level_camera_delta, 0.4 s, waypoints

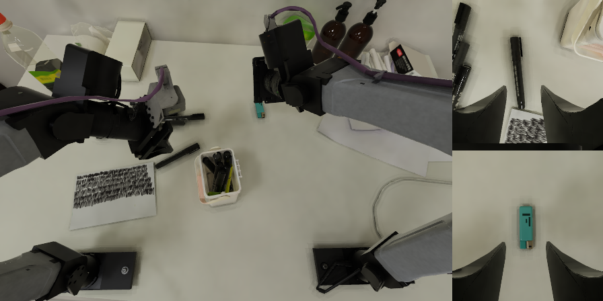R 109 457 369, -8 68 73, 99 -1 11, 45. L -134 441 212, 61 75 26, 43 -4 -90, 38. Camera 564, 0 92 39, 100 -1 0

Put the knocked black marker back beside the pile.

R500500500500500500501 L496566509498493512501
